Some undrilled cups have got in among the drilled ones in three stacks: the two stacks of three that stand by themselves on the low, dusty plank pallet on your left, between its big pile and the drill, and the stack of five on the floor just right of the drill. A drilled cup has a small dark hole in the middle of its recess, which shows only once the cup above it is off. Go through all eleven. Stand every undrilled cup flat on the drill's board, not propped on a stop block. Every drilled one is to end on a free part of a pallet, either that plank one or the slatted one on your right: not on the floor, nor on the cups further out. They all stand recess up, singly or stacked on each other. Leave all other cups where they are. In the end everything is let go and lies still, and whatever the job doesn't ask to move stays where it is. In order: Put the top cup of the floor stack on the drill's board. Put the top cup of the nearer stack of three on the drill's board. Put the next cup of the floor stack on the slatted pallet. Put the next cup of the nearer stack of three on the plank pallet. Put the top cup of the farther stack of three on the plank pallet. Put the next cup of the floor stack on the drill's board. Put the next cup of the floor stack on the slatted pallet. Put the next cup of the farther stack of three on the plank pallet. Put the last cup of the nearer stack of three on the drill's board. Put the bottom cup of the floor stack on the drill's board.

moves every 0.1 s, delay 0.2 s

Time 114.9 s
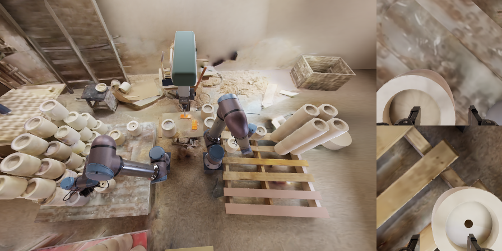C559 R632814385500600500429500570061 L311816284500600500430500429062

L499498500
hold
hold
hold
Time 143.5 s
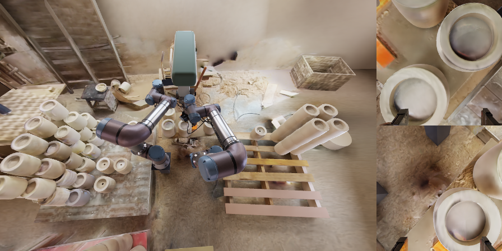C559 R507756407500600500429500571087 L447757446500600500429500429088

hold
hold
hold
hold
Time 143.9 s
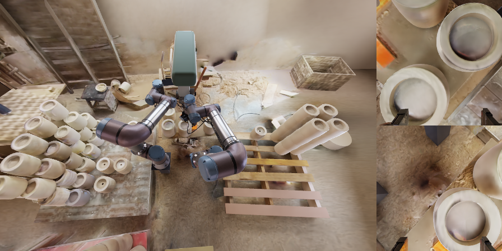C559 R507756407500600500429500571087 L447757446500600500429500429088

done
